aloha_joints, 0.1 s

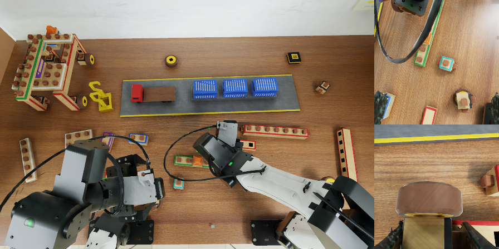R joints 47 91 40 -14 35 44, 284 -81 54, 65 -14 -75, -11 -99 8, 43. L joints -16 45 60 -81 27 62, 120 135 241, 24 -54 -81, -97 -17 -17, 88. Camera 60 36 785, 36 1 -93, 0 -100 -1
[-0.283, 0.785, 1.056, -1.411, 0.476, 1.075, 0.94, 0.819, 1.590, 0.701, -0.250, 0.606, 0.774, 0.45]

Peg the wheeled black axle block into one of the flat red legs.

[-0.283, 0.785, 1.056, -1.411, 0.476, 1.075, 0.94, 0.777, 1.584, 0.634, -0.152, 0.655, 0.863, 0.00]
